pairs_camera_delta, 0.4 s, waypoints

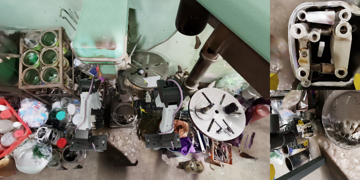R 22 126 1043, -74 15 66, 66 37 65, 94. L -299 258 1190, -22 49 84, -26 -86 44, 83. Camera 1289, 1 -46 -89

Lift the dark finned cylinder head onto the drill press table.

R: position x=+0 y=+0 z=+0 | L: position x=-8 y=+10 z=+28 rotation rx=+0.4 ry=-2.6 rz=+1.4 grip=-1
